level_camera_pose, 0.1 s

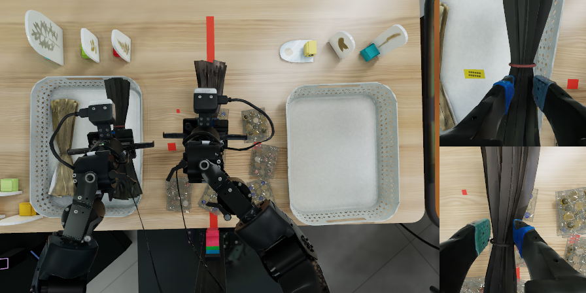R -18 746 53, 0 91 41, 100 1 -2, 21. L -210 741 25, -8 93 36, 99 5 10, 18. Camera 855, 1 100 0, 100 -1 0
R496687263500591541600501498021 L447685256492593536599505510018

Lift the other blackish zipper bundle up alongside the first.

R495691263500591542600501499000 L441687255492593536599505509000
